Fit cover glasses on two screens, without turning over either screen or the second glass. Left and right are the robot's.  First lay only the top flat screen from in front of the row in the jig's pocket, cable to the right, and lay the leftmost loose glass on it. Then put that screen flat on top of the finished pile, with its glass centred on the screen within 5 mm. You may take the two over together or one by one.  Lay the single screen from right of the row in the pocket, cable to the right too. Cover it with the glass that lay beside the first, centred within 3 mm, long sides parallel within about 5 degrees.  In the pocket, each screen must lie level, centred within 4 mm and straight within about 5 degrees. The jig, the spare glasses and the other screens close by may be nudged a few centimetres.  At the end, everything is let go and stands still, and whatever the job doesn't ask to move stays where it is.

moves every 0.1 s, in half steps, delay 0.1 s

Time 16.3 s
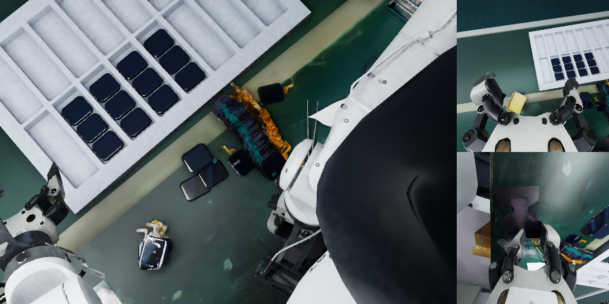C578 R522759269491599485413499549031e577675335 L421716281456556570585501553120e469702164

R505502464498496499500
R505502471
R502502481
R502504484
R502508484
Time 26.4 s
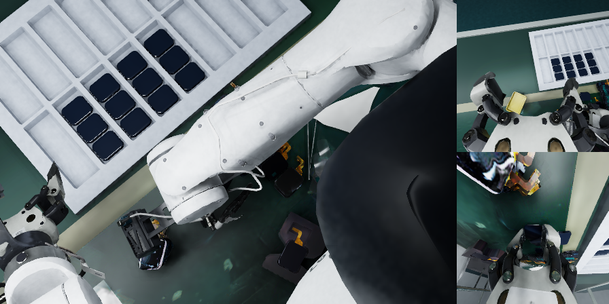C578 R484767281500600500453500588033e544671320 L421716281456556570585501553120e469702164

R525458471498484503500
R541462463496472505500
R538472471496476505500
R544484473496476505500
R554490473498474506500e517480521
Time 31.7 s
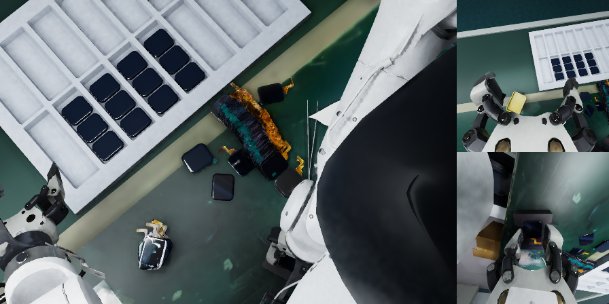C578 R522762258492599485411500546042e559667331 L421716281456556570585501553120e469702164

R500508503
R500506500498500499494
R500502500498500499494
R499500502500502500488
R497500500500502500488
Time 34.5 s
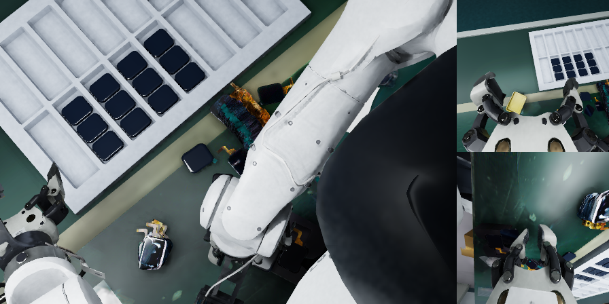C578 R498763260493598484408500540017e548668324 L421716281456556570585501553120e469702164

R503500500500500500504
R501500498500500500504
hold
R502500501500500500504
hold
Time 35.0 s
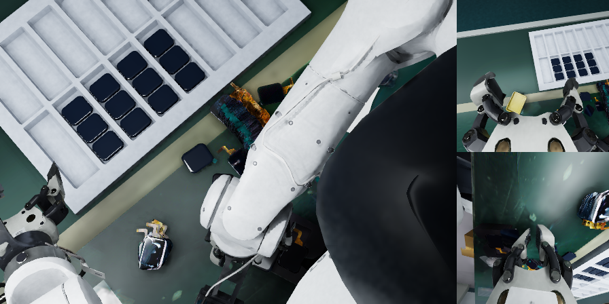C578 R498763260493598484408500540009e548668324 L421716281456556570585501553120e469702164

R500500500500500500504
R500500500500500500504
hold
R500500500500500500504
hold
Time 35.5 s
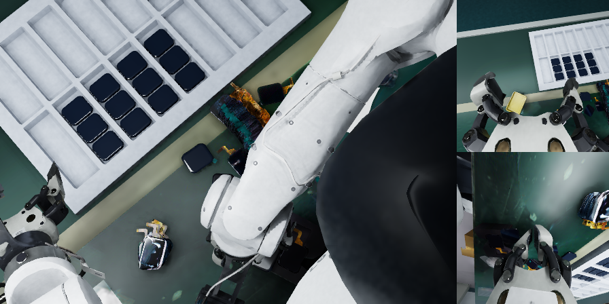C578 R498763260493598484408500540001e548668324 L421716281456556570585501553120e469702164

R500500500500500500504
hold
hold
R506484499500500497520
R508466499498502493520
R521472499495504491534
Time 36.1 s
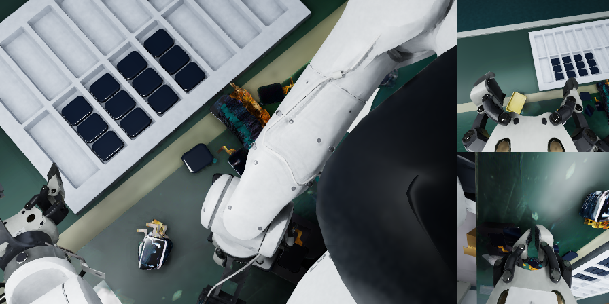C578 R499761259495598483408502540011e549668325 L421716281456556570585501553120e469702164

R532488502495504491524
R537496501495504491514
R530498501496504492500
R523498500498502493500
R517502501496502495500
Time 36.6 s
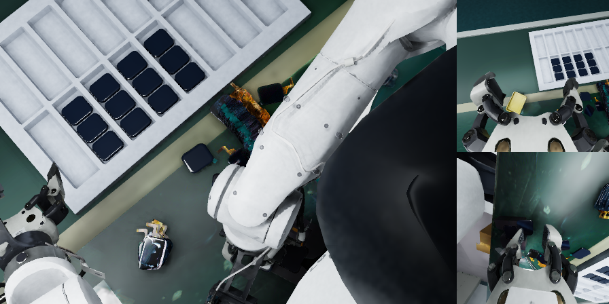C578 R506758259502598479410511543039e552666328 L421716281456556570585501553120e469702164

R516504499
R517504498498502496500
R515504497
R516504499498500496500
R513502500
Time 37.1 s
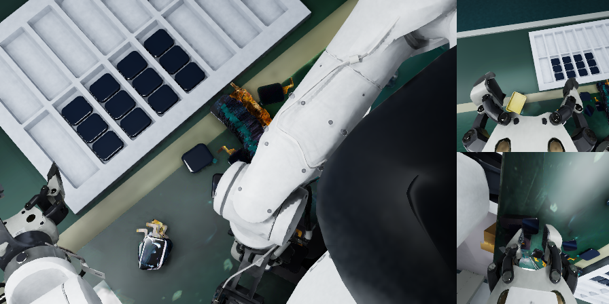C578 R510759259504597478411514544039e553667328 L421716281456556570585501553120e469702164

R507502498e507510501
Re506510499
hold
hold
hold
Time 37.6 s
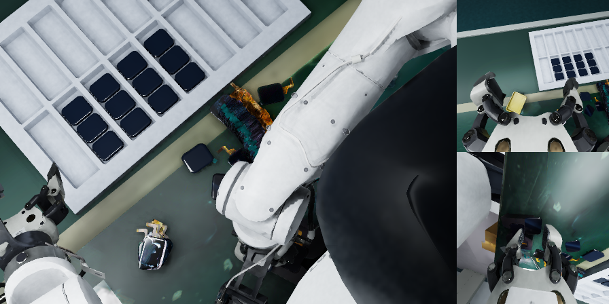C578 R511759259505597477412515544039e554668329 L421716281456556570585501553120e469702164

R500504500500502500506
R503510500500502500506
R503510500
R502512501
R500514500
R502512501
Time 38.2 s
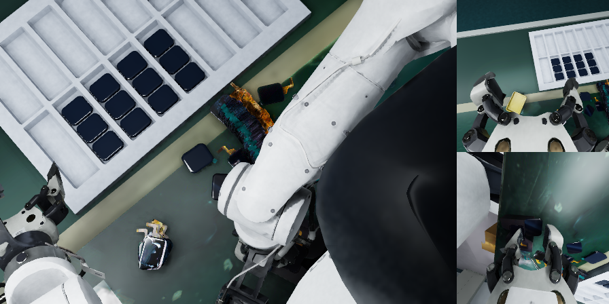C578 R511761259505597477412515544043e555669328 L421716281456556570585501553120e469702164

R501508498
R500506500
R500506500
R500506500
R500504500501500498494
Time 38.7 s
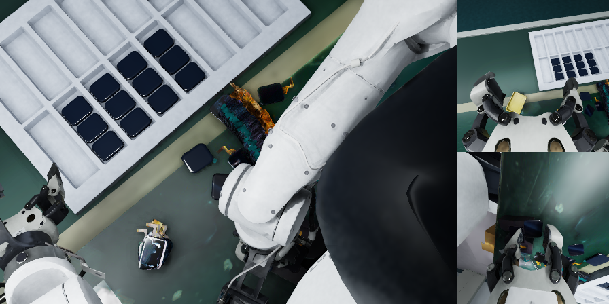C578 R512763259505597477412515545043e555670328 L421716281456556570585501553120e469702164

R500502500501500498494
R500500500500500500488
R500500500500500500488
R500500500500500500488
R500500500500500500488
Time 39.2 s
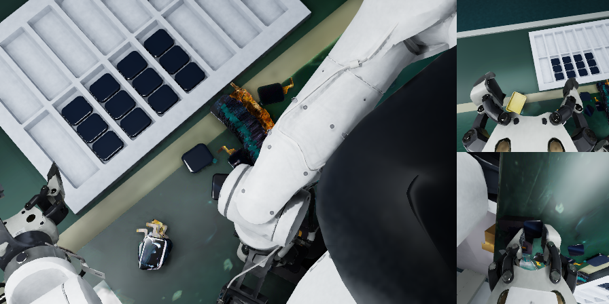C578 R512763259506597477412515545034e554670328 L421716281456556570585501553120e469702164

R500500500500500500494
R500500500500500500494
R500500500500500500494
R500500500500500500504
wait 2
R487492500
R473484499500498503500
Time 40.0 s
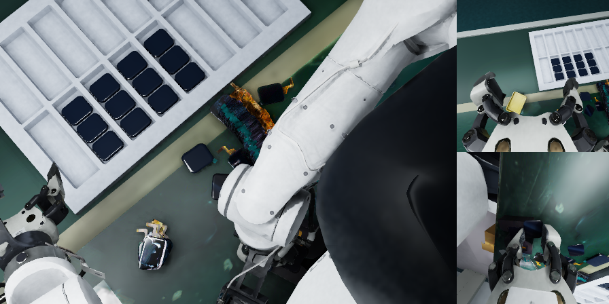C578 R512763259506597477412516545034e554670328 L421716281456556570585501553120e469702164

R445492503504496511500
R431504504506494512500
R439508503505494509500
R448512502505494509500
R457514500504494508500
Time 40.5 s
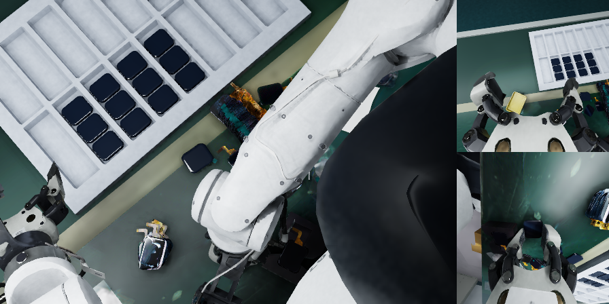C578 R499763259499598481409507541034e548670324 L421716281456556570585501553120e469702164

R466514501502496507500e491516485
R472512501501498506500e494516488
R478508498500500503500
R481506498502498504500
R487508500
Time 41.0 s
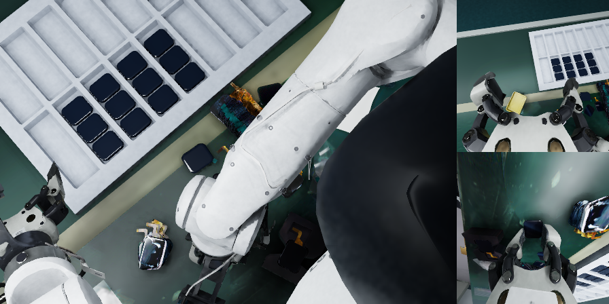C578 R491765260495598483408502538034e545672320 L421716281456556570585501553120e469702164

R493512499
R494514501
R493514499
R494512501502498501500
R497506500502498501514
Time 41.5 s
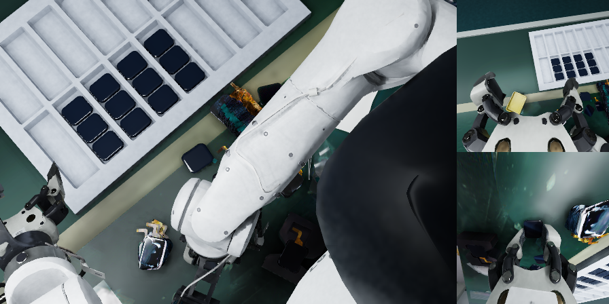C578 R489768260494598484407500537034e544673319 L421716281456556570585501553120e469702164

R501502498500500500508
hold
hold
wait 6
R500480500
R503460500
